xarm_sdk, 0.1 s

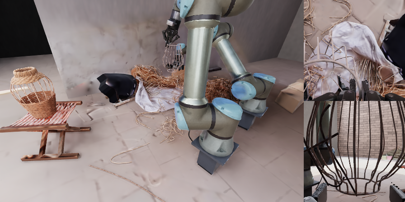R 550 -51 330, -48 88 1, 88 48 -1, 87. L 579 1 510, 27 11 -96, 89 35 29, 11. Camera -160 794 670, 65 -57 -50, -66 -75 0
right.set_servo_cartesian([549.8, -50.7, 329.6, -33.9, -89.2, -27.3])
right.set_gripper_position(847)
left.set_servo_cartesian([578.6, 1.0, 510.4, 163.3, 0.0, 111.5])
left.set_gripper_position(104)

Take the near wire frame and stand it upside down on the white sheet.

right.set_servo_cartesian([552.6, -55.9, 328.6, -37.5, -89.0, -23.8])
right.set_gripper_position(850)
left.set_servo_cartesian([578.5, 1.0, 510.4, 163.3, 0.0, 111.6])
left.set_gripper_position(5)
